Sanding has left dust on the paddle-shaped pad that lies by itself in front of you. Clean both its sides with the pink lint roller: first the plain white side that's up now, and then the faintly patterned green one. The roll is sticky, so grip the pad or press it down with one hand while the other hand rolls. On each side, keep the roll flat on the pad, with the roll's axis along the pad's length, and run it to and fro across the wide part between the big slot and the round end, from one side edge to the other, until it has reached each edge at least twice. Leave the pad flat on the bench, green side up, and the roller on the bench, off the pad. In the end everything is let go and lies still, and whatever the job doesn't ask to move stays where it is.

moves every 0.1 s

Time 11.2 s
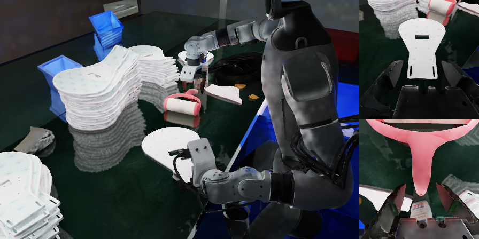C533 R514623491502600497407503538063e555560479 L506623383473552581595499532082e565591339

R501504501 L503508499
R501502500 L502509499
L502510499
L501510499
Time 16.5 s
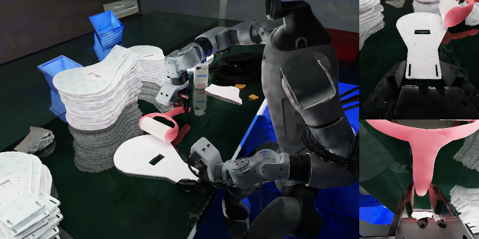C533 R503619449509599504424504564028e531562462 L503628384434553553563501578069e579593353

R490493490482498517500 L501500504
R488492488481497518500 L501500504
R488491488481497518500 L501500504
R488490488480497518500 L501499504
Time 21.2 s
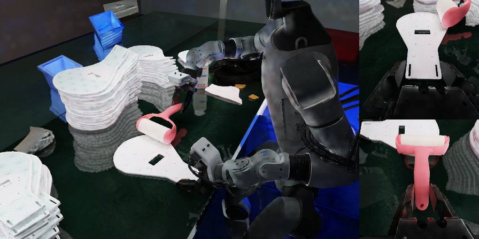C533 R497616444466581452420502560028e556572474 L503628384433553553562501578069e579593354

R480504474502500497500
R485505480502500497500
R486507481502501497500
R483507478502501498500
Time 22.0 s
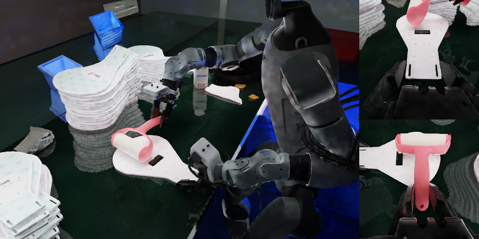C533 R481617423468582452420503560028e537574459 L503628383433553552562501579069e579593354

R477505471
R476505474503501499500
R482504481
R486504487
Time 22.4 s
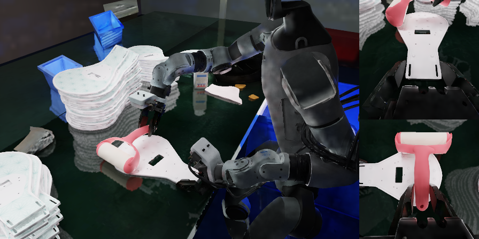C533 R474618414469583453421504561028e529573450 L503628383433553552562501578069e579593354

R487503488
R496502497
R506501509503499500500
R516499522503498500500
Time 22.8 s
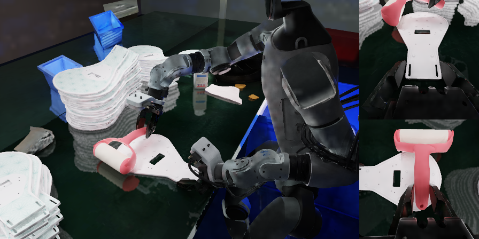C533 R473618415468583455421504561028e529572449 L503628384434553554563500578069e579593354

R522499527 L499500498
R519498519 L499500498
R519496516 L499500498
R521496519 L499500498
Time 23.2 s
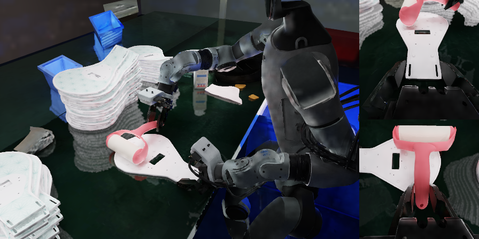C533 R481619425469585457421502561028e535574458 L503628384434553553563500578069e579593354

R524496526 L499500498
R524495526 L499500498
R523495526500499501500
R522494525
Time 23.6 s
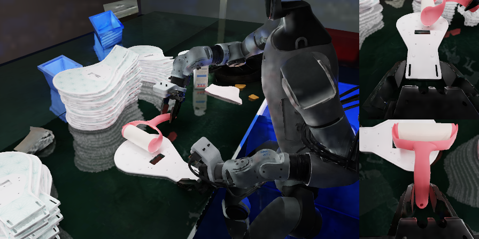C533 R491619436470585458421503561028e545574468 L503628384434553553563500578069e579593354

R522495526
R522495527e529497516
R515495518e521499510
R510494514500498502500
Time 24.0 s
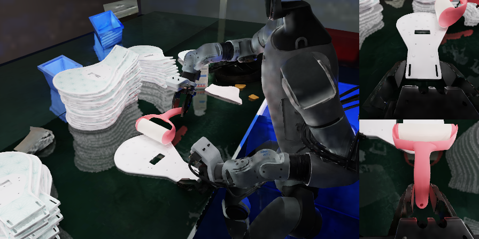C533 R499619445471585456421504561028e555573473 L503628384434553553563500578069e579593354

R508495516
R501497505
R492498492
R482499478501500500500
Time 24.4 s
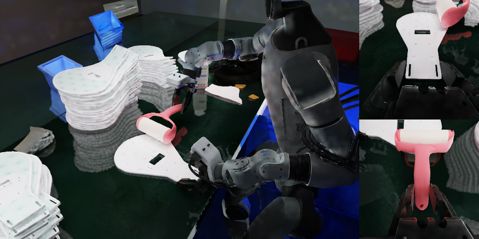C533 R498617444469584455420503560028e555573473 L503628384434553553563500578069e579593354

R480503474
R485504480502501498500
R486506481502501497500
R482505477503500498500
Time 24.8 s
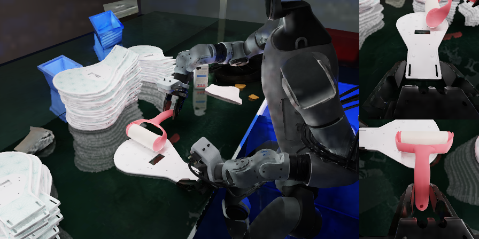C533 R490617435470584456420503560028e546574467 L503628384434553553563500578069e579593354

R478505472502500498500
R478505472503500498500
R477506473503501498500
R477505473503501499500
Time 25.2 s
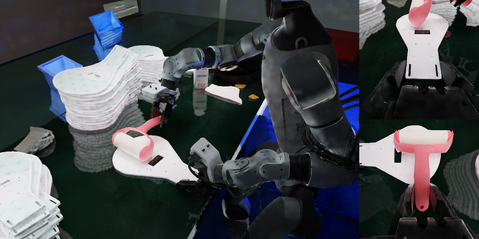C533 R482618424471585457420503560028e535574458 L503628383433553552561500579069e579593354

R477504469
R475504473
R481504482
R486504486503500499500
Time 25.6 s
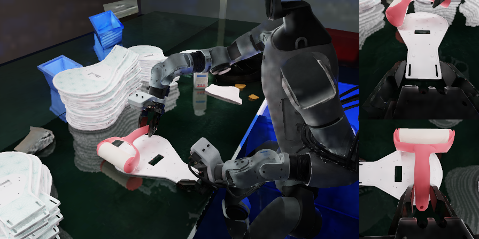C533 R474618414471585457421504561028e528572447 L503628384433553553562500579069e579593354

R487503488503500499500
R496502498503499500500
R506502512
R516500523503499501500
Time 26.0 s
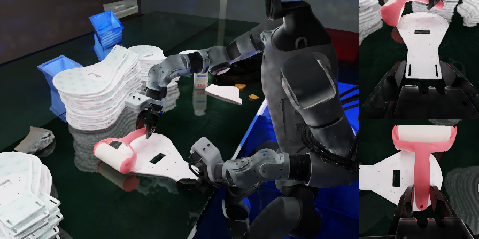C533 R474619415471586458421503561028e528572447 L504628385434553554563499577069e579593354

R522499527 L498500497
R520497520 L499500498
R520495518
R521495521
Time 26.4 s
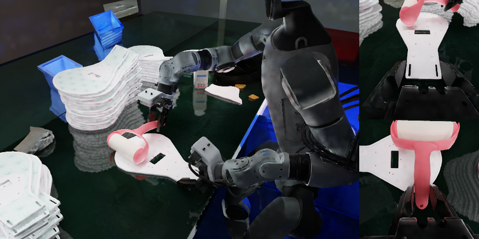C533 R481620426471587461421502562028e534574457 L504628385434553554563499577069e579593354

R524496526500498500500
R516495515
R515495515
R519496521
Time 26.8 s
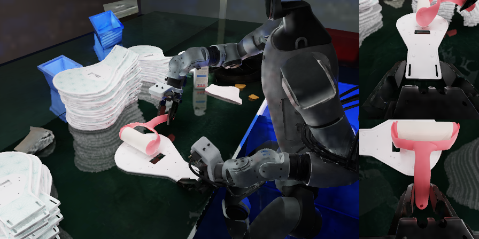C533 R489620434473588461421502561028e541574464 L504628385434553554563500577069e579593354

R523497528
R515496517
R514495516
R517496521
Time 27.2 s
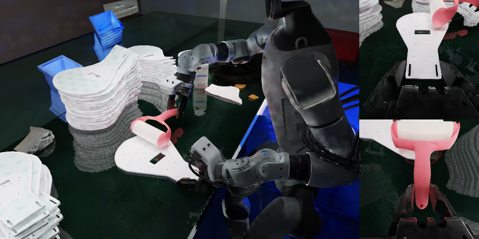C533 R496620443473588461421503561028e550573471 L504628385434553554563500577069e579593354

R517497522e522498511
R512496516500499501500e517499507
R510496515
R517482524501504501490
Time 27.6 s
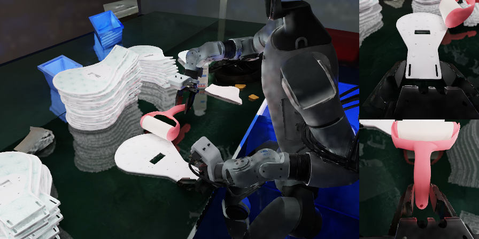C533 R503619450473588460421504561028e558572474 L504628385434553554563500577069e579593354

R524469530501509501490
R525467528500511502490
R523473524499511503490
R519480523499510503490
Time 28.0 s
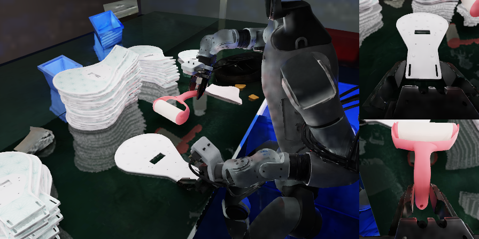C533 R513611460469589465430504571027e570566478 L504628385434553554563500578069e579593354

R510484517500507503490
R507487515500505503490
R509490514500505502490
R511492515500505501490
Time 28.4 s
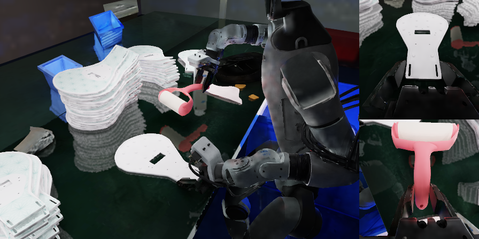C533 R518608466465588467436503577027e576564478 L504628385434553554563500578069e579593354

R507492512501504502490
R506493510501503501490
R505495508500503501490
R505496507
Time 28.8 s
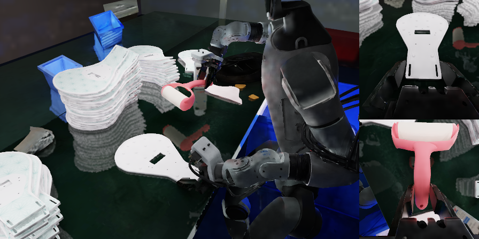C533 R520606469463588469439503579027e580563478 L504628385434553554563500578069e579593354

R505496507500502501490
R505497507500502500490
R505497507501503500490
R504498505
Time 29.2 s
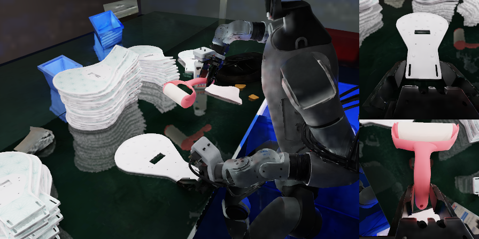C533 R521605470462587470441502581027e582562478 L504628385434553554563500578069e579593354

R503499504
R502500503
R502501502
R502501502
R502501502
R502501502
R502501502
R502501502
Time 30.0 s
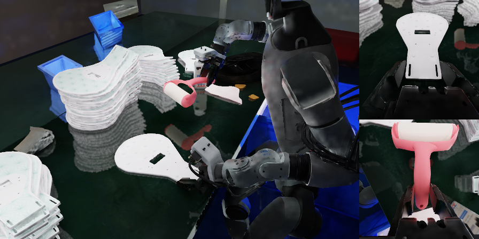C533 R522605471462587470442502581027e582562478 L504628385434553554563500578069e579593354

R501501502
hold
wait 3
L498491503497504506490
L497483506494509512490
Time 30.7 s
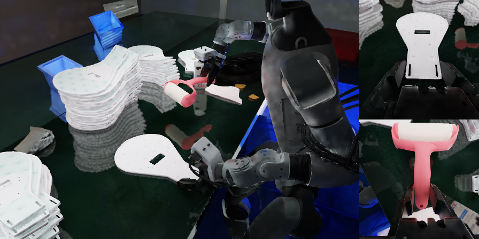C533 R522605471462587470442502581027e582562478 L503627384434553553564503577069e579593353

L495476510491514517490
L494473513491515519490
L494474514490515519490
L494474514490514519490
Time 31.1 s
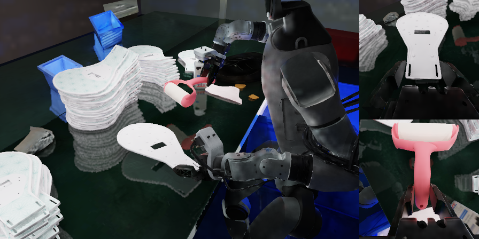C533 R522605471462587470442502581027e582562478 L502620387433546558572524565069e578592349

L494474514489514519490
L494475514489513519490
L494476514488513519490
L494476515488512519490
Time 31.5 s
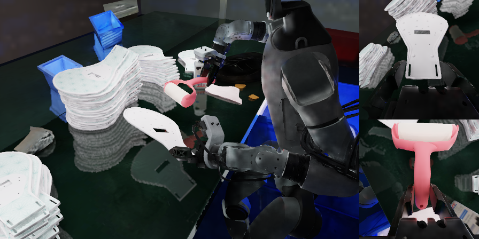C533 R522605471462587470442502581027e582562478 L500612391433541562574547548069e574592346

L494477515488512519490
L494477514488511519490
L495479514487511519490
L495479514487511519490
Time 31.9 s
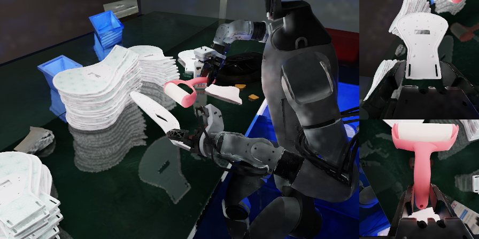C533 R522605471462587470442502581027e582562478 L497605396433536565566568531069e569593343

L495480514486510518490
L495480514486510518490
L495481513485509518490
L495483512485509518490e484504502
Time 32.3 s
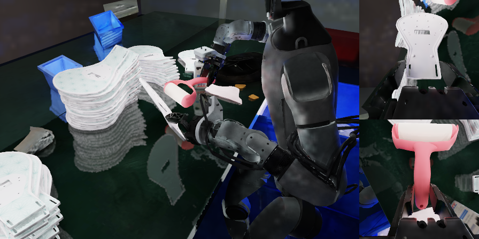C533 R522605471462588470442502581027e582562478 L495599400434533567553584511069e563594342

L495483511485508518490e484504503
L495483512485508519490
L495483512484508519490
L495484511484508518490
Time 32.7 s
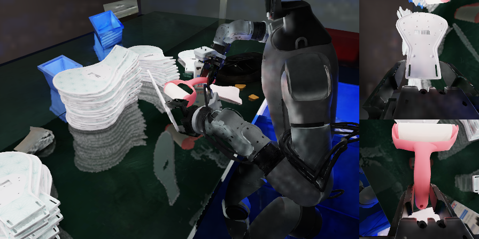C533 R522605471462588470442502581027e582562478 L494594404434531568534593491069e557595343

L495484511484508518490
L495484510484507518490
L495485510484507518490
L495486509484506518490
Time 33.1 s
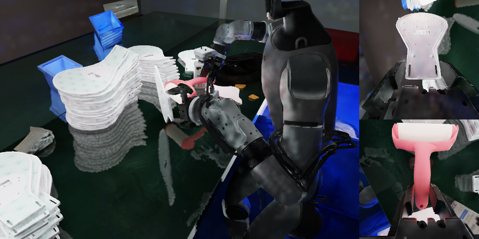C533 R522605471462588470442502581027e582562478 L492588408434530569513595471069e549594343

L495486509483506517490
L495487508483506517490
L495487508483506518490
L495488507483506518490e480495504
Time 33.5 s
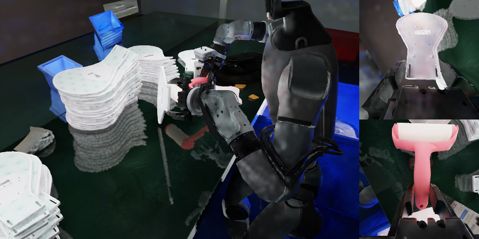C533 R522605471462588470442502581027e582562478 L492584412435531569491588453069e541592343

L494488506483505517490
L494489505483504517490
L493489504483504517490
L494491504482505517490
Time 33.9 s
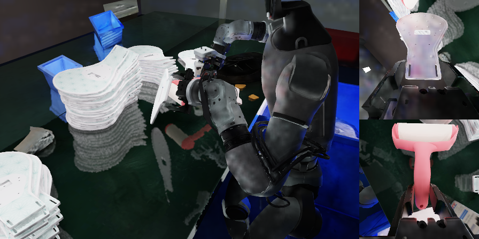C533 R522605471462588470442502581027e582562478 L491581415434531569471574439069e534590344

L494491503482505517490
L494491503482504517490
L494492502483504517490
L494492501483504517490
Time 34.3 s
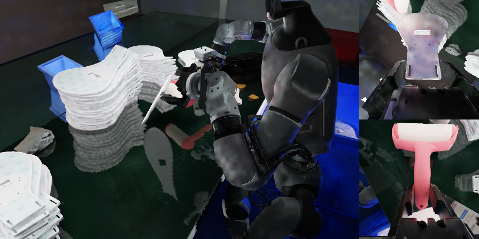C533 R522605471462588470442502581027e582562478 L491578417434532568453553429069e528585345

L494494499482504516490
L494493500482504517490
L495495498483504517490
L496496497483504517490
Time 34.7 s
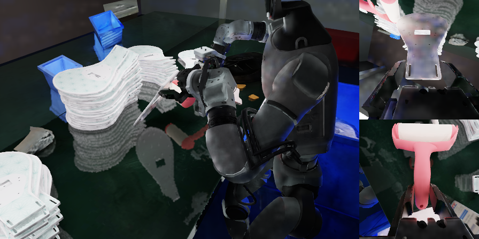C533 R522605471462588470442502581027e582562478 L492578418434535566440528425069e523580344

L497496495483504517490
L498495496484505518490
L505505488486503512490
L512513481489502506490
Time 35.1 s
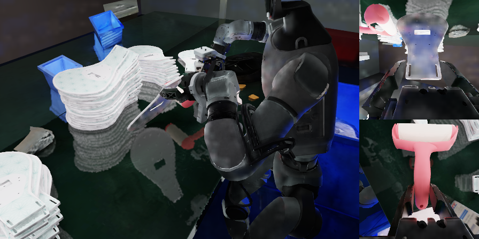C533 R522605471462588470442502581027e582562478 L495581415434538565432505427069e522577342

L511512482493500503490
L510514483493499500490
L511518482493499498490
L514525478491498495490
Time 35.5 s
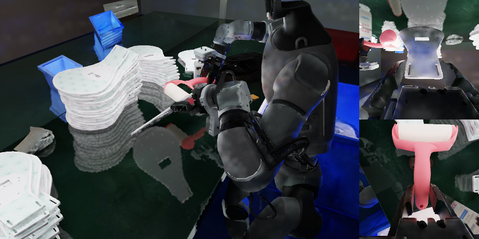C533 R522605471462588470442502581027e582562478 L502589409437547562431503428069e527577336

L508517484493498497490
L506517486493498497490
L507523484491499495490e511503494
L510531481489499492490
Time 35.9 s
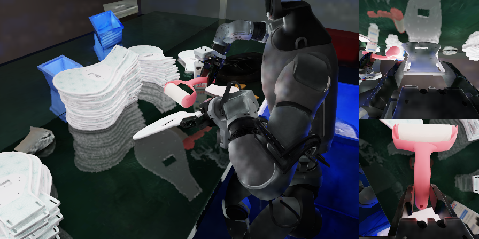C533 R522605471462588470442502581027e582562478 L507598404443558558431503428070e532577333

R494502491500497500490 L508532483488499492490
R489505482500493499490 L506534484487499491490
R488506480500493499490 L504532486487499492490
R489513477500492498490 L503533488487498491490
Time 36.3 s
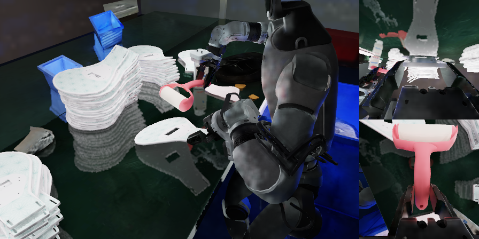C533 R517606466464588468436501577027e577563478 L511609400451571550431503428069e534579332

R489516477500492498490 L502532489487498491490
R489517478501492498490 L500530489488499491490
R495514486501496497490 L498521491491499494490
R497513492501498498506 L496517492492498496490
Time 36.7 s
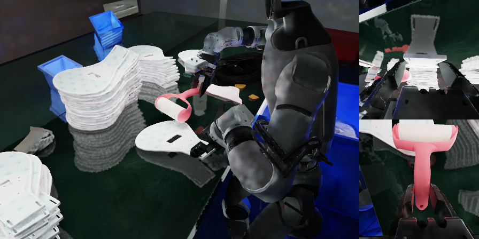C533 R514610459468588465430503571027e571565478 L513618398459581542431502428069e533581334

R498513495 L496515494493498496490
R497512496500498500500 L495515494493499496490
R496509496 L495513494494499497490
R496507497 L494510495495498498490
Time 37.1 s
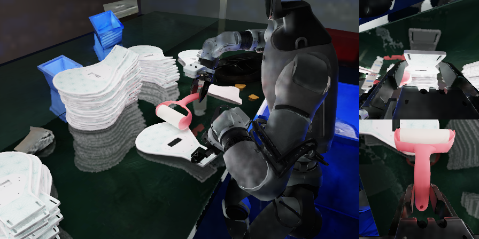C533 R514614458470588464429504570028e570567478 L514622398464586537431502428069e532582336

R497506497 L494509496495498499490
R497506497 L494508496495499499490
R497506497501499500500 L494508495495499499490
R496505497 L494507496496499499490
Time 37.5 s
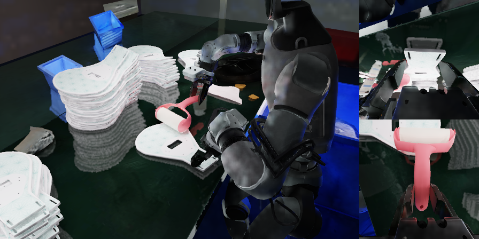C533 R513616457470589465429504570028e570568477 L514625397467588533431501428069e531582337

R497503497 L495504497497499499490
R498502498 L494501497
R499501498 L494500497
R499500498 L495500498
